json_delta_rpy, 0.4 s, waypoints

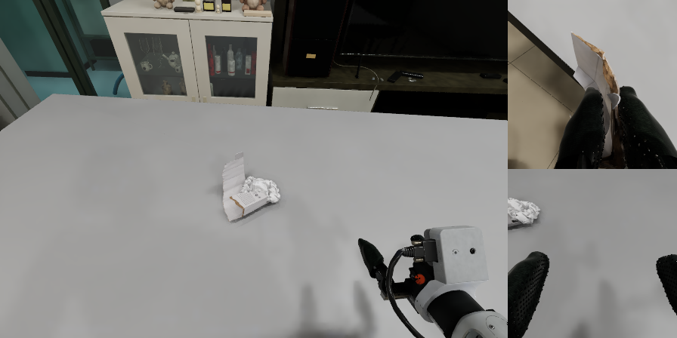R 261 -182 119, 93 12 -35, 13 -99 0, 77. L 59 396 101, 86 24 -45, 46 -74 49, 10. Camera 68 32 451, 72 0 -70, 4 -100 3

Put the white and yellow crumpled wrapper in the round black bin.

{"right": {"position": {"x": -0.1, "y": -0.2, "z": 0.4}, "rotation": {"roll": -0.1, "pitch": -0.1, "yaw": 0.0}, "grip": 1.00}, "left": {"position": {"x": -129.9, "y": 41.4, "z": -52.4}, "rotation": {"roll": 7.3, "pitch": 22.9, "yaw": 21.6}, "grip": 0.00}}
